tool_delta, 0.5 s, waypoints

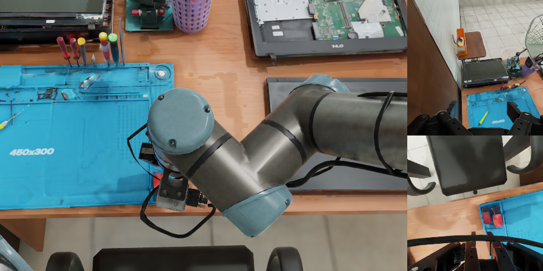R -10 791 311, -1 98 20, -98 -4 17, 22. L -404 376 376, 3 83 56, 100 3 -9, 88. Camera 835, 3 90 43, 100 -4 0

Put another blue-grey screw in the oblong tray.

R437464516514515619490
